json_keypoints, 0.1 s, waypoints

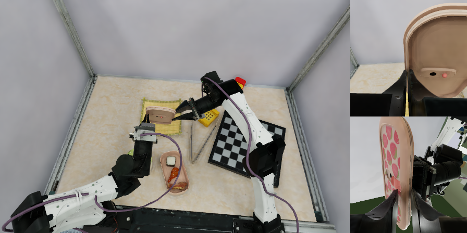R 315 65 307, -35 87 -35, -83 -46 -32, 17. L 291 158 326, 96 1 27, 4 -99 -12, 2. Camera -81 45 943, 53 2 -85, 8 -100 2
{"right": {"points": [356.8, -39.7, 350.0, 330.5, 73.0, 313.2, 300.2, 56.2, 301.6]}, "left": {"points": [175.7, 157.2, 294.3, 291.8, 147.1, 325.1, 290.9, 169.2, 327.7]}}

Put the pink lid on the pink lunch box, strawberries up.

{"right": {"points": [363.5, -37.0, 334.0, 331.4, 71.7, 293.3, 314.7, 62.7, 287.2]}, "left": {"points": [175.9, 158.0, 294.8, 291.9, 148.2, 325.6, 291.3, 168.0, 328.0]}}
